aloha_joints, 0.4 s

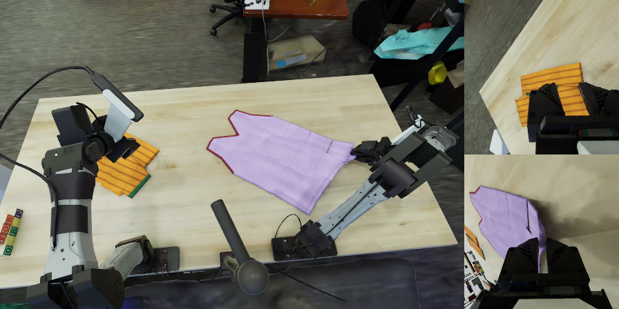R joints -59 129 101 -80 -41 -31, 292 -490 43, 45 54 -72, -39 -61 -69, 11. L joints 10 64 66 -48 14 58, 329 265 241, 72 -11 -69, -58 -64 -51, 39. Camera -112 -20 851, 48 -3 -87, -8 -100 -1
[0.177, 1.114, 1.160, -0.833, 0.239, 1.006, 0.41, -1.033, 2.256, 1.767, -1.394, -0.719, -0.550, 0.12]

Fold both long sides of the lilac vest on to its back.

[0.205, 1.157, 1.213, -0.902, 0.260, 0.983, 0.42, -1.033, 2.274, 1.779, -1.473, -0.710, -0.548, 0.00]
